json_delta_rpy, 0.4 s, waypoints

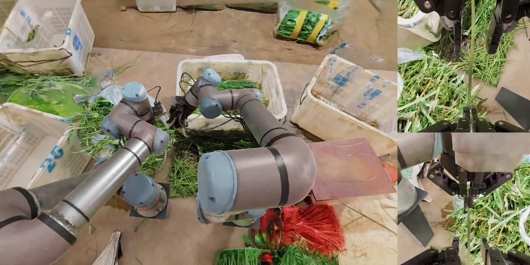R 317 148 553, -28 55 -79, 89 46 1, 32. L 270 235 529, -1 0 -100, -87 -50 1, 5. Camera -140 -5 1378, 46 2 -89, 9 -100 2

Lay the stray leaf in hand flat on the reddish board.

{"right": {"position": {"x": -1.2, "y": 0.9, "z": -3.4}, "rotation": {"roll": 0.0, "pitch": 0.2, "yaw": 0.0}}, "left": {"position": {"x": 0.8, "y": -1.1, "z": 0.1}, "rotation": {"roll": 0.0, "pitch": -0.1, "yaw": 0.4}, "grip": 0.00}}
